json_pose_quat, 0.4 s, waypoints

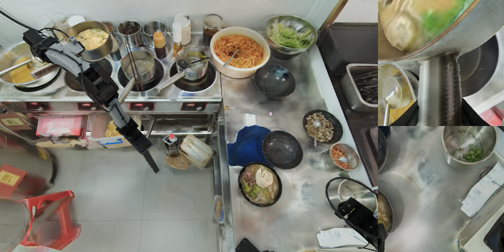R 275 -449 313, 48 -1 -88, 0 -100 1, 98. L 18 799 268, 37 57 -74, 7 -81 -59, 32. Camera -88 -91 965, 31 31 -90, 70 -72 0
{"right": {"position": [0.275, -0.449, 0.313], "rotation": [0.005, 0.969, 0.001, 0.246], "gripper": 0.098}, "left": {"position": [0.018, 0.799, 0.268], "rotation": [0.310, -0.931, 0.026, -0.190], "gripper": 0.032}}

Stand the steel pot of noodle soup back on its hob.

{"left": {"position": [0.023, 0.836, 0.267], "rotation": [0.293, -0.915, 0.007, -0.277], "gripper": 0.000}}
